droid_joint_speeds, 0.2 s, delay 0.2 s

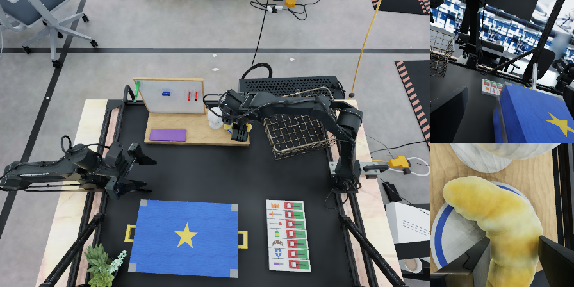R joints -27 117 85 -38 15 -23, 255 -77 50, 38 17 -91, 92 -17 35, 38. L joints 4 1 2 4 13 -21, -23 221 204, -16 -98 8, -92 18 35, 80. Camera -248 13 910, 42 0 -91, 0 -100 0

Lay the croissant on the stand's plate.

[0.00, 0.01, -0.01, 0.02, 0.00, 0.00, 0.28, -0.82, 0.56, 0.89, -1.45, -0.35, -0.44, 0.22]
